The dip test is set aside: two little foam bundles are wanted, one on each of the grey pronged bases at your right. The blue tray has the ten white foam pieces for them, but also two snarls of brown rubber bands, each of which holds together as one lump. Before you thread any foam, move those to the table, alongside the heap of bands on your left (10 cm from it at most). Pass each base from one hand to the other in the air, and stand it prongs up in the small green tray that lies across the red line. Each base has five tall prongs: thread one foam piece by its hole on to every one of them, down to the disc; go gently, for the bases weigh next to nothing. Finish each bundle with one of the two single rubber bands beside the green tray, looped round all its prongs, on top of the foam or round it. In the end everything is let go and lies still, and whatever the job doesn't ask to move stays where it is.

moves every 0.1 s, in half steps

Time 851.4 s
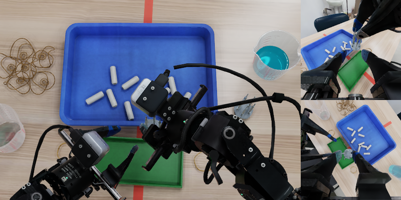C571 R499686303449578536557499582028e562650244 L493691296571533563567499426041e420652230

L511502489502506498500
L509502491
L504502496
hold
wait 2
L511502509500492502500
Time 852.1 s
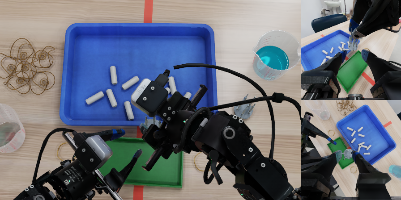C571 R499686303449578536557499582028e562650244 L495691295572532562566499425041e421653230

L523502519500482500500
L531502520500480498500
L527504518500484500500
L519502515500488502500
L513504513
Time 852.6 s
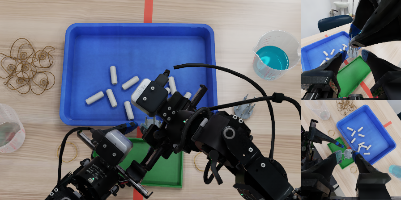C571 R499686303449578536557499582028e562650244 L501691299563531571575499434041e429657229

L511506511
L509508511
L509506511
L509506511
L509506511
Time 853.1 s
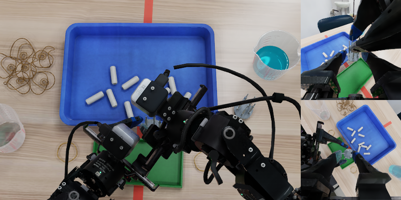C571 R499686303449578536557499582028e562650244 L503692303562531572576499435041e432659231

L506506508
L502504502
hold
hold
hold
L500502500500502500483
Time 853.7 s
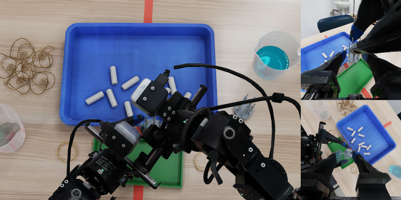C571 R499686303449578536557499582028e562650244 L504692303562531572576499435041e433659232

L502502500500502500483
L500502500500500500490
L500500500500500500495
L500502500500500500495
L500500500500500500495
L498502500500500500505
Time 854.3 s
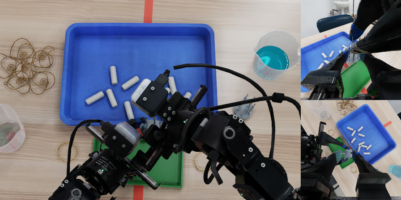C571 R499686303450579536557499582028e562650244 L504693303563531571575499434029e433659232

hold
hold
hold
R500500500500500500514
R500500500500500500513
R500500500500500500507
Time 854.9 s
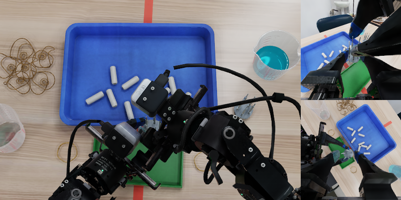C571 R499686303450579536557499582039e562650244 L504693303563531571575499434029e433659232

hold
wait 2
R513476489
R529452478
R531458484
R540496502500512498500 L507510484
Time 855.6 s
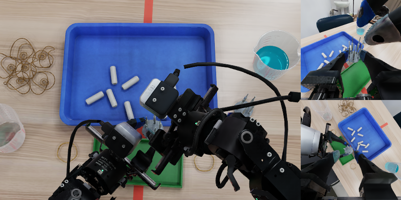C571 R502679300449578536556499583039e566647243 L504693303563531571575499434029e433659232

R555522519498524500500 L512522465
R568532526498528498500 L515532453
R570534526498528498500 L513538455
R568534526498528498500 L512538461
R568534524498528498500 L512540461
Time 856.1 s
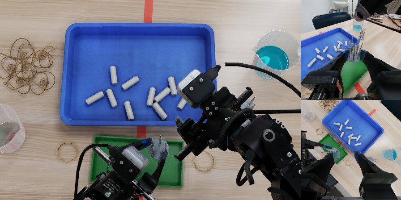C571 R518686307458578546574500567039e569645238 L507700294563531571575500434029e436660228

R568532526498528498500 L510546467
R570532526498528498500 L507552476496500502500
R570532526498528500500 L503554482
R570532524498528498500 L503544488
R570532524498528498500 L502534496
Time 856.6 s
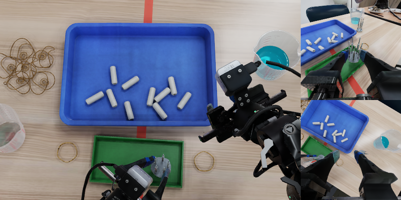C571 R534693314471579554588500548039e569644236 L508711289563533571575499434029e440661228

R561528522500526500500 L500528502
R539520514500518500500 L502518502
R531516510498514500500 L502508500
R531516512498514500500
R533514514500514500500
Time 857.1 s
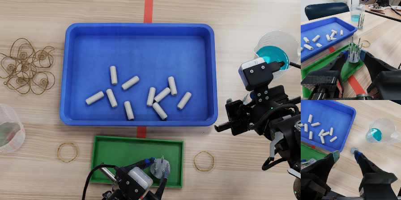C571 R544698317479580557594500535039e569645237 L508715289563533571575500434029e442661229

R525508513502510502500
R521508509502508500500
R517506509500508500500
R513504509500508500500
R515504509500508500500
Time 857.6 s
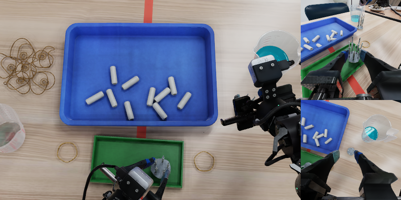C571 R548700320483579558596500528039e568646237 L508715289563533571575500434029e443661229

R516506507500506500500
R516504505500506500500
R508502504
hold
hold
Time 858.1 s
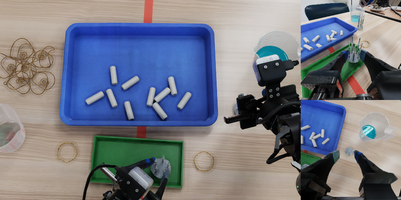C571 R550701320484580558597500526039e567647238 L508715289563533571575500434029e443662229

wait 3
R501514510502498500506 L504504508
R501528514502498500506 L509508511
R501532510 L511508513
R498530502 L504508506
R498524500 L500506500
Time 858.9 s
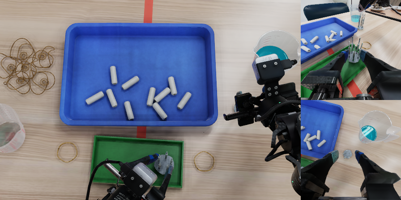C571 R551706323485579560597500525045e565648241 L510716291563532571575500434029e445662231

R498520496 L500506498
R498518496 L500504500
R498516498 L500504500
R498516498 L500504500
R498516498 L500506500
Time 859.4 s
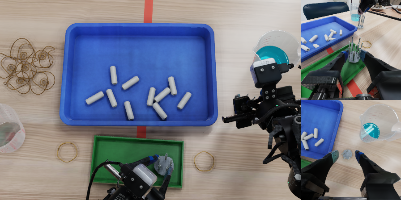C571 R551710323485579560597500525045e563650241 L510717291563532571575500434029e446662231

R498512498
R498506496
Le493500508
Le493500508
hold
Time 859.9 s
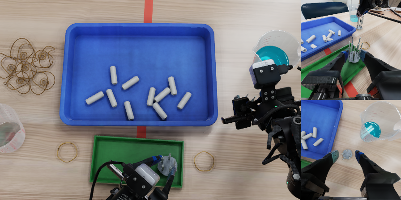C571 R551711323485579560597500525045e563650242 L511717290564532570575498433029e446663233

L492502500
L496502498
hold
hold
hold
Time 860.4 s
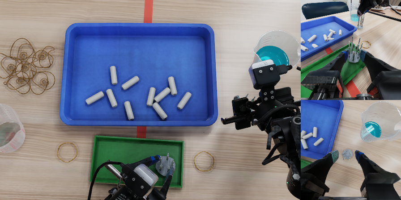C571 R550711323484579560597500525045e563650242 L510717290563532571575499434029e445663233

hold
hold
hold
R500500500500498500477 L500500502500500500514
R500500500500498500477 L500500502500500500513
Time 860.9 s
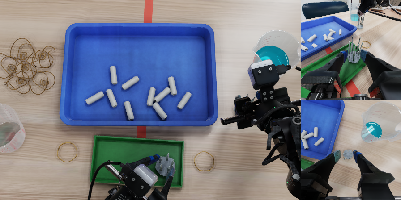C571 R550711323484579559596500527031e563650242 L510717290563532571575499434037e445663233

R502502500500500500488 L500500502500500500508
R502502500500500500495
R502502500500500500495
R502502500498500500495
R502478500498500500505 L481490479
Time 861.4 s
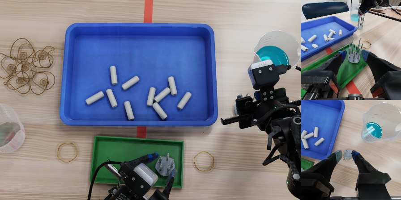C571 R550711323483579559596500527027e563649242 L510716291563532571575499434041e444662232

R502452500 L463480458
R500448504 L461482450
R469444492502488500500 L458468467498504498500
R437434478500474500500 L449450479500510498500
R423444479502472502500 L452448497502512500500
